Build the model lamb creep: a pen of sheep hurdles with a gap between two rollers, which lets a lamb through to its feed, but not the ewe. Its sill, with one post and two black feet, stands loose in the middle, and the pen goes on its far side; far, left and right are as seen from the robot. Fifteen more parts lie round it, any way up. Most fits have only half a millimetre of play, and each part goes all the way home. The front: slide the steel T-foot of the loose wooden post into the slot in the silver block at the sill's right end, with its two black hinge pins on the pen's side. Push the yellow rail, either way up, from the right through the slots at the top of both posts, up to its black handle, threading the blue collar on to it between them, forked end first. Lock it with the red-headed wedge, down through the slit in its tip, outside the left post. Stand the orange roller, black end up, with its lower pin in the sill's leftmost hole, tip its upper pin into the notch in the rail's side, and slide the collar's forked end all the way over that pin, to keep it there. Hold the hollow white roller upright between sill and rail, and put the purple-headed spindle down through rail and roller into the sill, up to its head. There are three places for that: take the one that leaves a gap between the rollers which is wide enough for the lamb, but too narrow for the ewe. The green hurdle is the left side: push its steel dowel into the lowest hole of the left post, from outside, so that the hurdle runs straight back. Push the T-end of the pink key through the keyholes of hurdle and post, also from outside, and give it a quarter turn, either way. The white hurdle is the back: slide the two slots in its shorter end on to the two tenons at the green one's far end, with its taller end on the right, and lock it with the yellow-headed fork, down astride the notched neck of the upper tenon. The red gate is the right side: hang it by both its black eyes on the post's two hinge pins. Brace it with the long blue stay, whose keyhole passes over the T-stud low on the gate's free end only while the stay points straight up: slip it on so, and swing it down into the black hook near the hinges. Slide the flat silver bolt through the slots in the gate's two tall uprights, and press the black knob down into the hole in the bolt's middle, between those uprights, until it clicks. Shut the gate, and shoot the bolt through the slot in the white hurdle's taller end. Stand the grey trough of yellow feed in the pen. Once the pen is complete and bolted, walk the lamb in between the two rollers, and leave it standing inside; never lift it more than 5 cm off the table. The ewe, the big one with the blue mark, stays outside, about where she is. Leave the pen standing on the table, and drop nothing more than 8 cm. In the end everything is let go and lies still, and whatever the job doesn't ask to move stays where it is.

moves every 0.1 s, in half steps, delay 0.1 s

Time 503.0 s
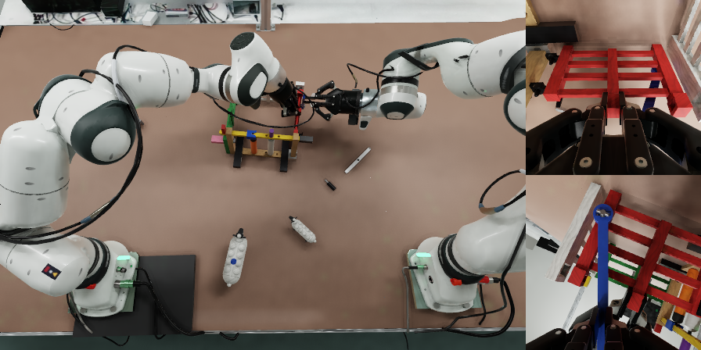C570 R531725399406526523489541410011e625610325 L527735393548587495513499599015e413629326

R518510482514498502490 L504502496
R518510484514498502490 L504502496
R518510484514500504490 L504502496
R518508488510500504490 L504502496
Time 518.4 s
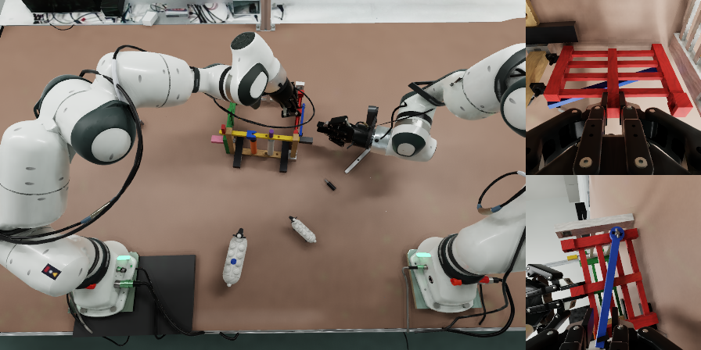C570 R545739381410525536519596480023e624609323 L527735392548588493517499599015e413630326

R554502471555464435510 L540500500500540498490
R550506472555460435500 L540500508502538498490
R548508474555456437500 L534500514502528498490
R548508476553454436500 L526500516502516500490
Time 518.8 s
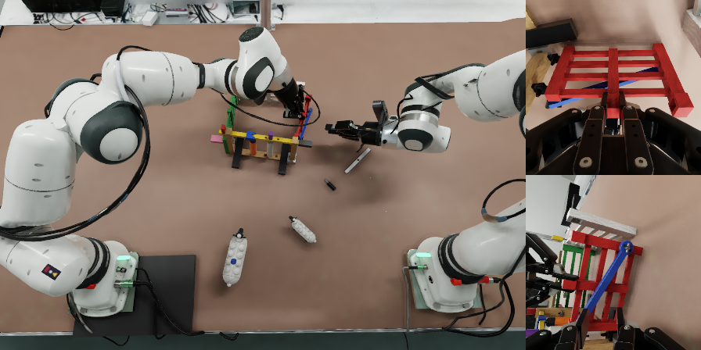C570 R552739379416544533550586512033e624602313 L531735389546587483535500594015e415634328

R550510478551452438500 L518500518502508500490
R550512478549448438500 L516500520
R550512480547444440500 L514500520
R552512482545442440500 L514500520
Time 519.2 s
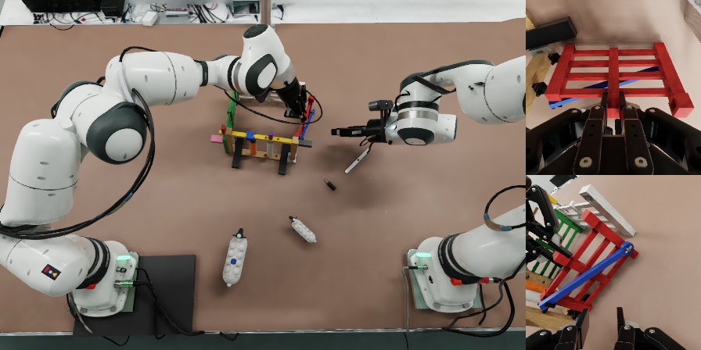C570 R559740377425560528566560546033e623599306 L532735388544587481539500592015e416637329

R552512484543440442500 L512500522
R550510488541438442500 L510500522
R550510488539434444500 L508500522
R548510488537432444500 L506500522504496496490
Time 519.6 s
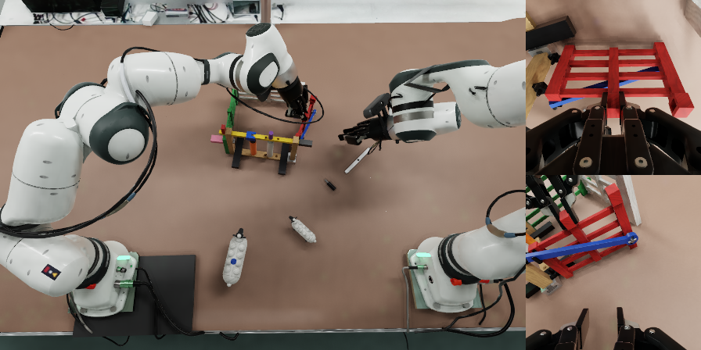C570 R565742375438575522560528575033e622597302 L533735388543588480542501591015e417638329

R548510488533430446500 L506500522504496496490
R548512488528430448500 L506500522504496496490
R548510486524430452500 L506500522504496496490
R546510488520432454500 L506500522504496496490
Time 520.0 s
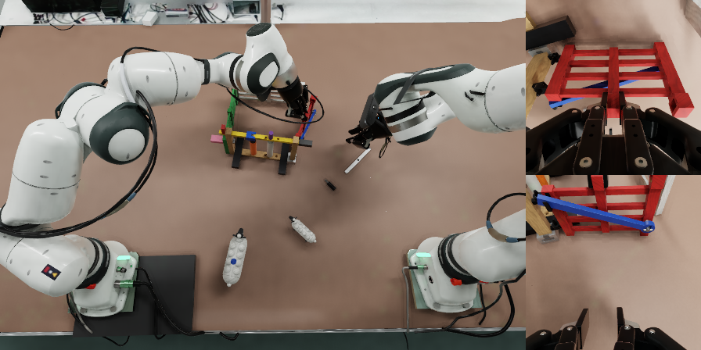C570 R572744374453587516533501594033e621596300 L533735388543588479542501591015e417638329

R544508488516438458500 L506500522504496496490
R542506488514442462500 L506500522504496496490
R540506488510446466500 L506500522504496496490
R540504490508448468500 L506500522504496496490
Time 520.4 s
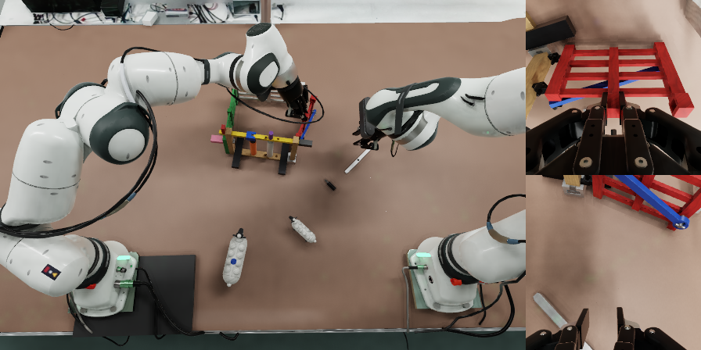C570 R577746372467594510497489599033e621596299 L533735388543588479542501591015e417638329

R542504490506448468500 L506500522504496496490
R542504490504448470500 L506500522504496496490
R544506486502444470500 L506500522504496496490
R546506484498440468500 L506500522504496496490
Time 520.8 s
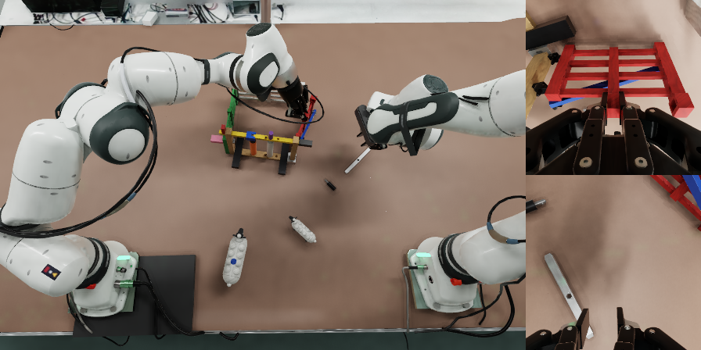C570 R583747372480598506467488594033e622595298 L533735388543588479542501591015e417638329

R550512482496436468500 L506500522504496496490
R552518484494436468500 L506500522504496496490
R540528490494454476500 L506500522504496496490
R528538496494470484500 L506500522504496496490
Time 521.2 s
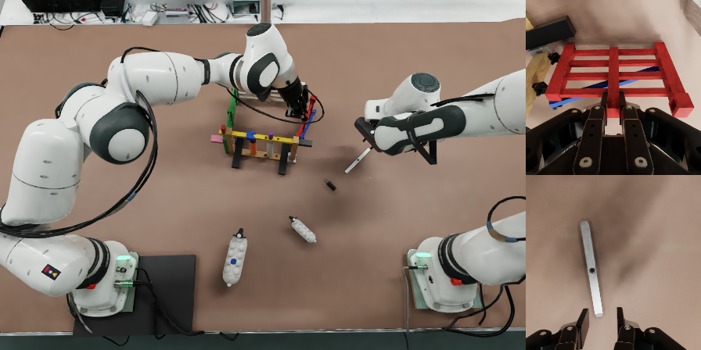C570 R590749369494600501438496578033e623595299 L533735388543588479542501591015e417638329

R516536502496482490500 L506500522504496496490
R512532504496488494500 L506500522504496496490
R508524508498492494500 L506500522504496496490
R506518512500494496500 L506500522504496496490
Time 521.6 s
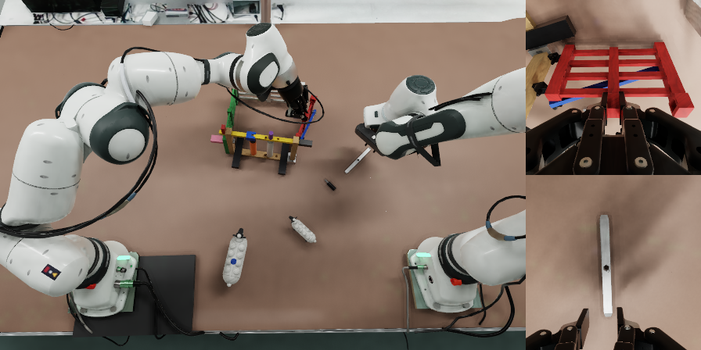C570 R592751367498600499431500573033e623596300 L533735388543588479542501591015e417638329

R506514514500496496500 L506500522504496496490
R504514516 L506500522504496496490
R504514514 L506500522504496496490
R500512512 L506500522504496496490
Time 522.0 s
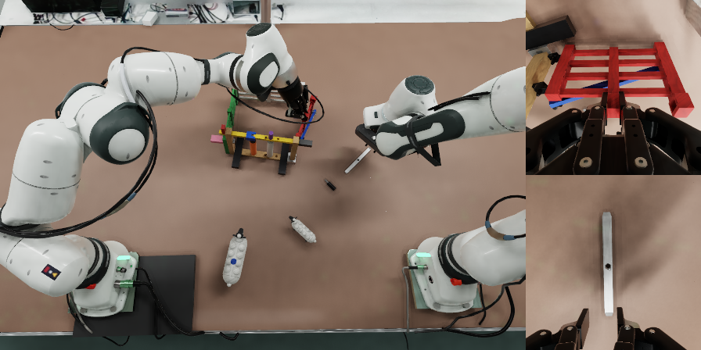C570 R593752368499600499430500572033e622596301 L533735388543588479542501591015e417638329

R498508506 L506500522504496496490
R498504502 L504500522504496496490
L504500522504496498490
R500496500 L504500522504496496490
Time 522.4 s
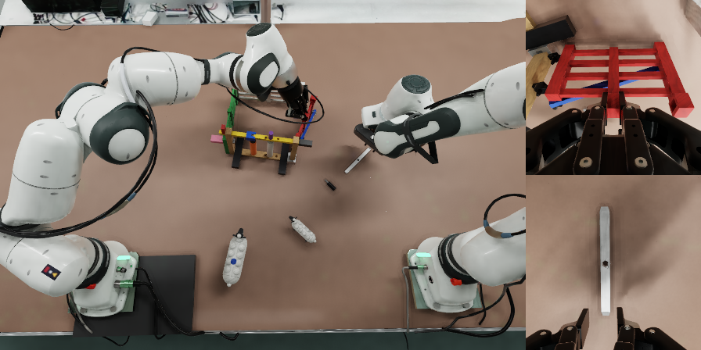C570 R593754369500600498429501571033e621598303 L533735388543588479542501591015e417638329

R500494498 L504500522504496496490
R500494498 L504500522504496496490
R500496498 L504500522504496496490
R500496498 L504500522504496498490
R500496498 L504500522504496498490
R502496496 L504500522504496498490
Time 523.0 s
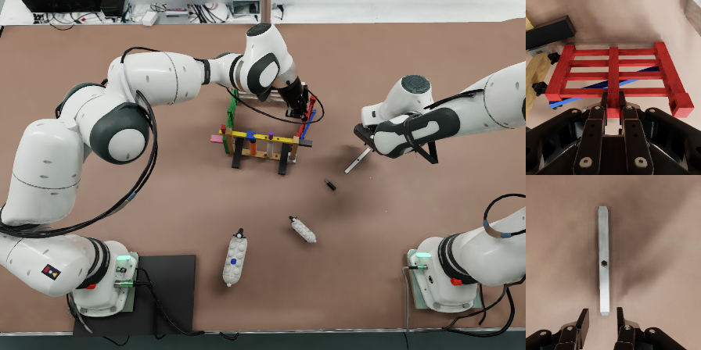C570 R592754369500600499430501571033e621598303 L533735388543588479542501591015e417638329

R502496496 L504500522504494496490
R502506498 L504500522504494496490
R502518498 L504500522504494496490
R502530498 L504500522504494496490
R502540496 L504500522504494498490
R502546494 L504500522504496498490
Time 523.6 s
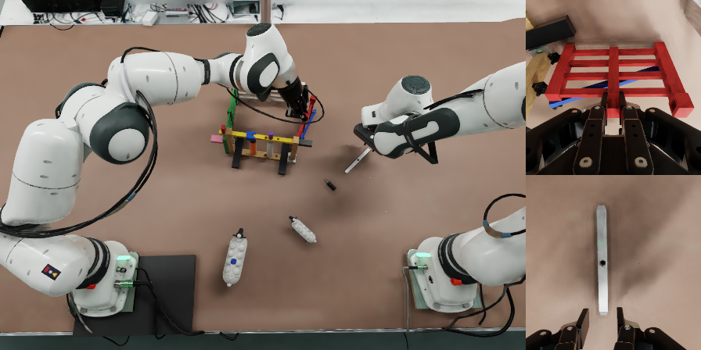C570 R592754370500600499430500571033e621598304 L533735388543588479542501591015e417638329

R502546496 L504500522504496498490
R502538496 L504500522504494498490
R502528498 L504500522504494498490
R500522500 L504500522504494498490
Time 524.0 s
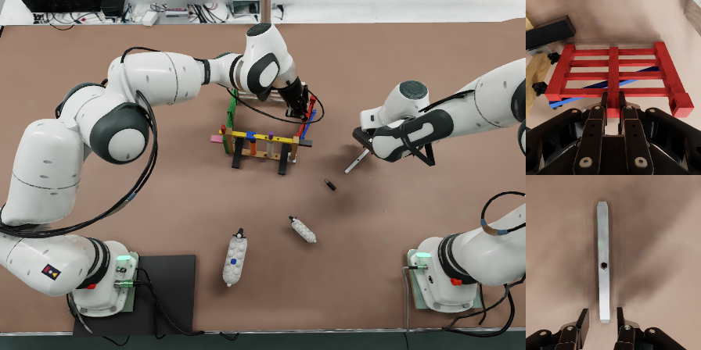C570 R593759369500600499430500571033e619600307 L533735388543588479542501591015e417638329

R500516502 L504500522504494498490
R500516502 L504500522504494498490
R500516502 L504500522504494498490
R500518502 L504500522504494498490
R500518502 L504500522504494498490
R500520502 L504500522504494498490
R500520502 L504500522504494498490
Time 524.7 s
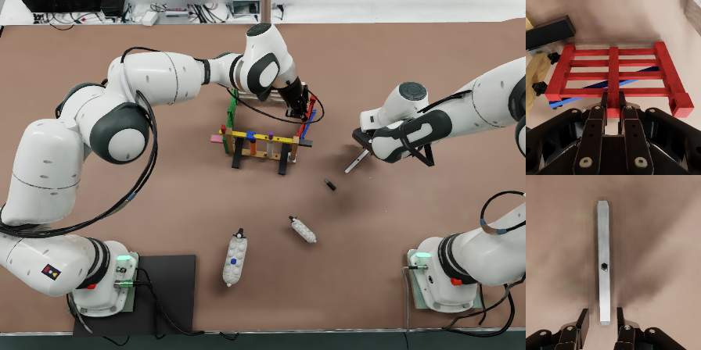C570 R593760369500600499430500571033e619600308 L533735388543588479542501591015e417638329

R500520502 L504500522504494498490
R500518502 L504500522504494498490
R500518502 L504500522504494498490
R498516502 L504500522504494498490
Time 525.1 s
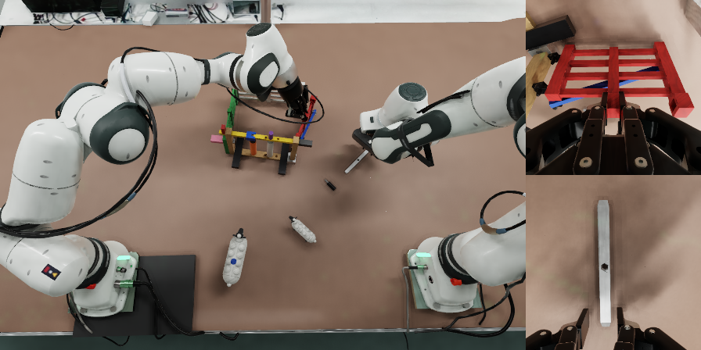C570 R593760369500600499430500571033e619601309 L533735388543588479542501591015e417638329

R498516502 L504500522504494498490
R498514504 L504500522504494498490
R498510504 L504500522504494498490
R498506504 L504500522504494498490
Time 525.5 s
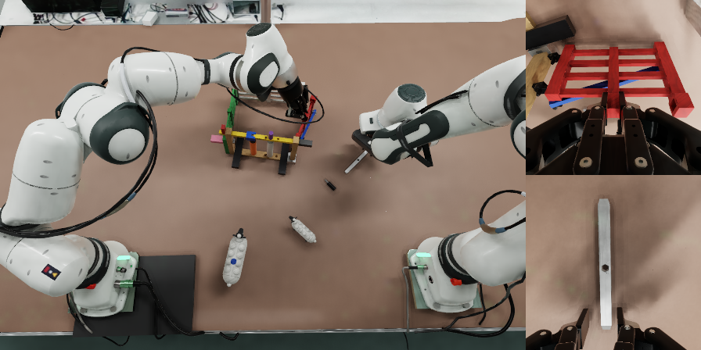C570 R593762369500600499430501571033e618601310 L533735388543588479542501591015e417638329

L504500522504494498490
L504500522504494498490
L504500522504494498490
L504500522504494498490
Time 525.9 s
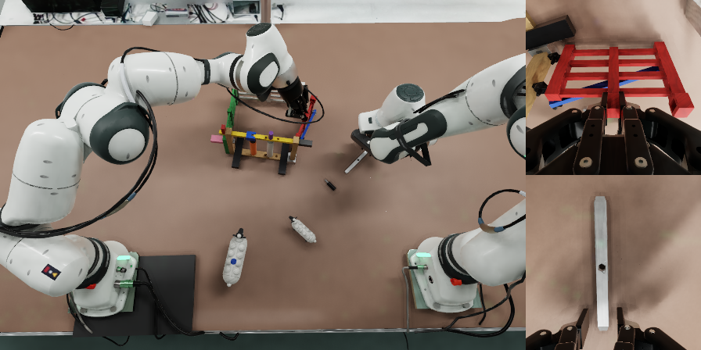C570 R593762369500600499430501571033e618602311 L533735388543588479542501591015e417638329

L504500522504494498490
L504500522504494498490
L504500522504494498490
L504500522504494498490
L504500522504494498490
L504500522504494498490
R502498498500500500467 L504500522504494498490
R502498498500500500467 L504500522504494498490
R502498498500500500467 L504500522504494498490
R504498498500500500482 L504500522504494498490
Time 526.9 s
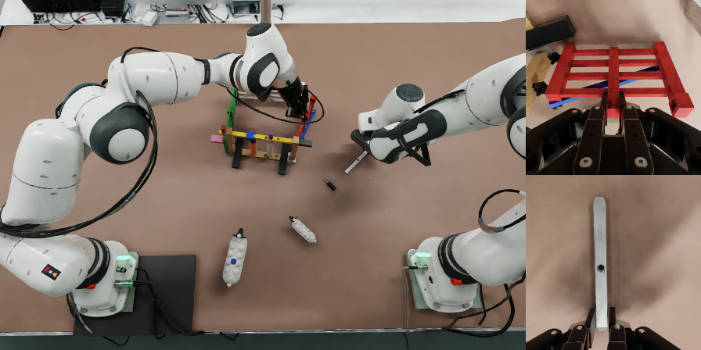C570 R592762369500600499430501571015e618602311 L533735388543588479542501591015e417638329

R504498498500500500488 L504500522504494498490
R502498498500500500488 L504500522504494498490
R502498496500500500488 L504500522504494498490
R502498496 L504500522504494498490
